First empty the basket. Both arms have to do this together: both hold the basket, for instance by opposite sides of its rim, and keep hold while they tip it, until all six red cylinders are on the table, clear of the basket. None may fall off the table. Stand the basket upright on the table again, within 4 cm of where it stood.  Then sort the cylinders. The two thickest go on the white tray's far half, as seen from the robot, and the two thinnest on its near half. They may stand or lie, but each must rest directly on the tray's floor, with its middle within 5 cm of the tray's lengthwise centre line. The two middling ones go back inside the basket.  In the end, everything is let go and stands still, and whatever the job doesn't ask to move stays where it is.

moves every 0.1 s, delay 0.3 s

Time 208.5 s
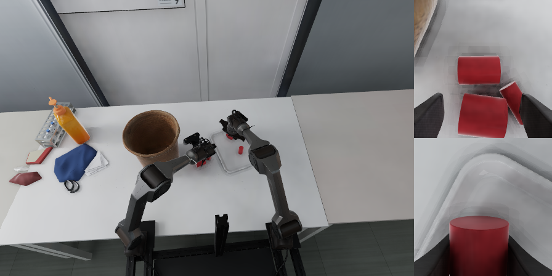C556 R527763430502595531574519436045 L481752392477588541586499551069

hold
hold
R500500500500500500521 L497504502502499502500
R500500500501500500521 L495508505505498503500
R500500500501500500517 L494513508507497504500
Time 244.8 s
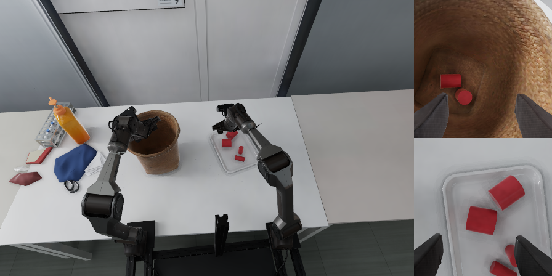C556 R519729413492594532598501521067 L433702393506587550583468545061

R500495499
R500495499
R500496499
R500497500
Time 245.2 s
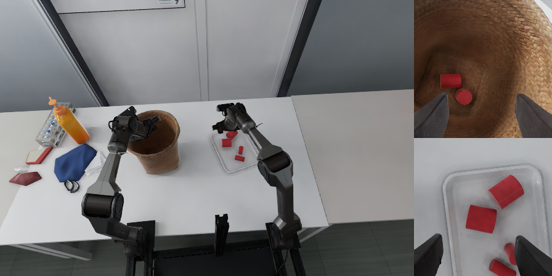C556 R519728413492594532598501522067 L433702393506586550583468545061

R500498500
hold
hold
hold
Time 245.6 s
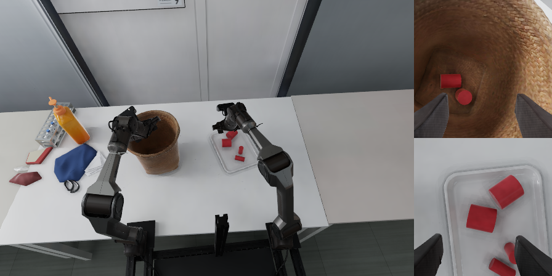C556 R519727412491594532597501522067 L433702393506586550583468545061

hold
hold
hold
hold
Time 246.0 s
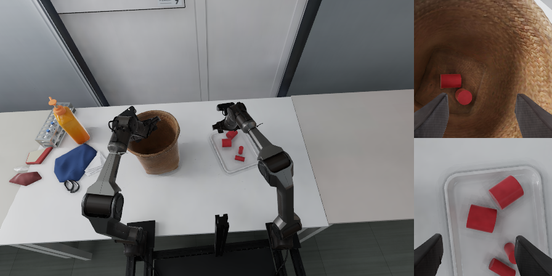C556 R519727413491594532597501522067 L433702393506586550583468545061

hold
hold
hold
hold
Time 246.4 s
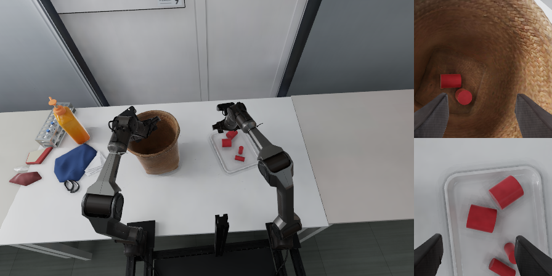C556 R519727413491594532597501522067 L433702393506586550583468545061

hold
hold
hold
hold
